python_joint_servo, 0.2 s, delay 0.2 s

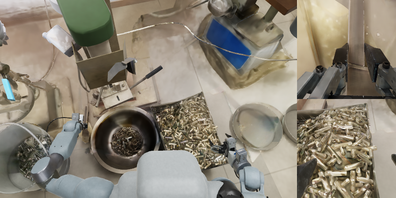R joints -121 69 70 134 28 -28 -29, 303 -335 380, 79 21 -58, 25 -97 -1, 101. L joints 34 -37 31 -57 -74 31 -4, 497 497 59, 36 6 -93, 2 -100 -5, 22. Camera 0 46 1542, 42 -1 -91, -3 -100 0
right.servo_j([-2.118, 1.213, 1.217, 2.346, 0.485, -0.486, -0.507])
right.gripper.move(0.101)
left.servo_j([0.587, -0.638, 0.537, -0.999, -1.285, 0.545, -0.067])
left.gripper.move(0.022)

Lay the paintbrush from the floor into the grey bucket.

left.servo_j([0.679, -0.375, 0.463, -1.383, -1.461, 0.600, -0.218])
left.gripper.move(0.006)
